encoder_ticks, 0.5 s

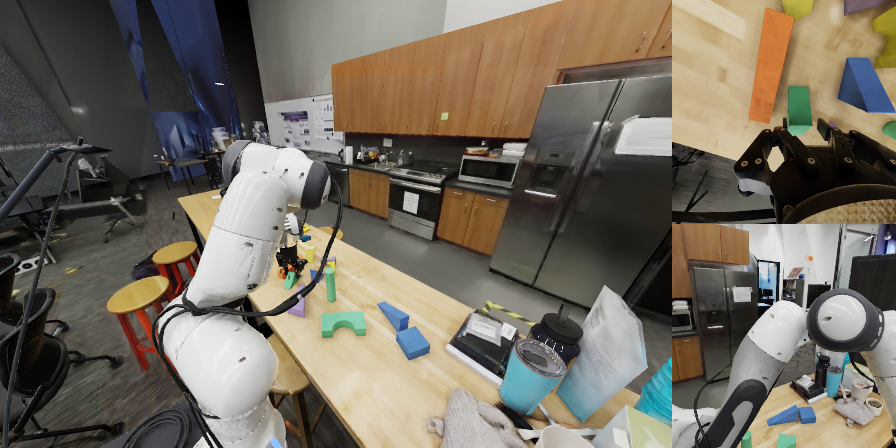R joints -6 33 36 -120 -33 142 -132, 485 292 45, -3 -1 -100, 9 -100 1, 56. Camera -103 -315 688, 77 47 -44, 50 -86 -5
1978,2423,2462,687,1674,3660,541,56

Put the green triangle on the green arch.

1996,2439,2440,689,1645,3695,569,56
